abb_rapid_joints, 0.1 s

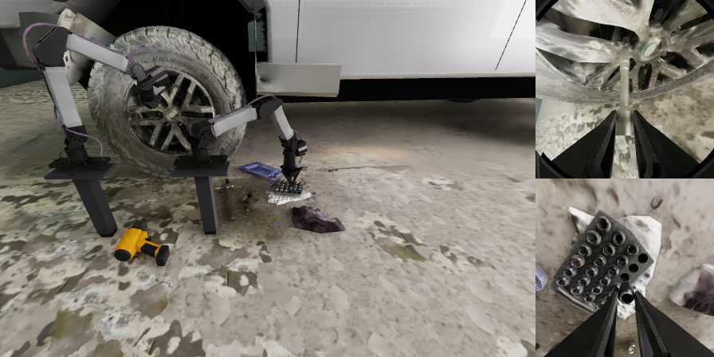R joints -56 169 109 -24 2 6, 262 -627 89, 3 -10 -99, -89 -46 2, 21. L joints -48 93 64 -40 -48 -18, 325 56 489, 72 31 -62, -11 -83 -54, 22. Camera -878 -454 789, 86 -4 -51, -4 -100 0
T_ROB_R: MoveAbsJ [-55.6,169.2,108.6,-23.7,1.5,6.4], vmax, fine, tool0;
T_ROB_R: g_MoveTo 20.9;
T_ROB_L: MoveAbsJ [-47.9,93.2,64.4,-39.6,-47.9,-17.8], vmax, fine, tool0;
T_ROB_L: g_MoveTo 21.6;

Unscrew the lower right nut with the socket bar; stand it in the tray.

T_ROB_R: MoveAbsJ [-55.4,170.6,108.6,-22.5,2.2,6.9], vmax, fine, tool0;
T_ROB_R: g_MoveTo 0.0;
T_ROB_L: g_MoveTo 0.0;
